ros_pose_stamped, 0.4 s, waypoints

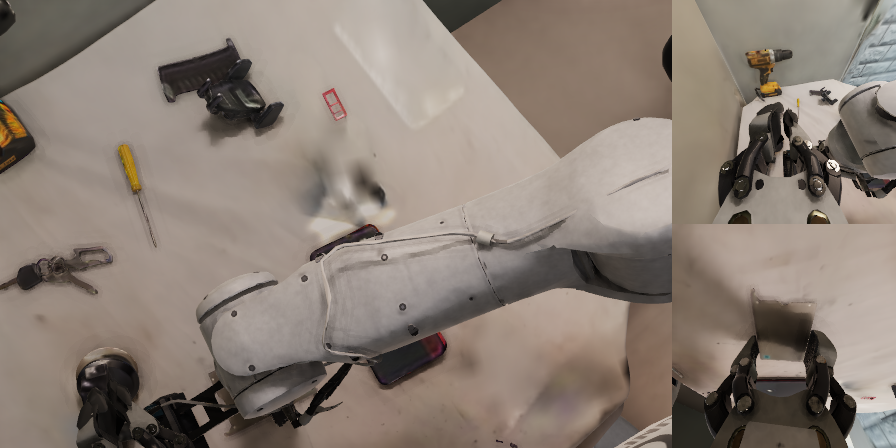R 333 146 12, 2 8 -100, 100 -9 1, 66. L 357 250 261, 98 -14 -13, -15 -99 -2, 0. Camera 211 134 955, 23 -15 -96, -56 -83 0
right_pose: {position: {x: 0.3331, y: 0.1460, z: 0.0116}, orientation: {x: -0.736, y: -0.676, z: -0.034, w: 0.026}}
right_gripper: {position: 0.0665}
left_pose: {position: {x: 0.3570, y: 0.2500, z: 0.2609}, orientation: {x: 0.750, y: -0.062, z: 0.658, w: 0.041}}
left_gripper: {position: 0.0000}

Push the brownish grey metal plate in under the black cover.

right_pose: {position: {x: 0.3398, y: 0.1166, z: 0.0201}, orientation: {x: -0.720, y: -0.692, z: -0.039, w: 0.033}}
right_gripper: {position: 0.0611}
left_pose: {position: {x: 0.3572, y: 0.2500, z: 0.2610}, orientation: {x: 0.750, y: -0.062, z: 0.658, w: 0.042}}
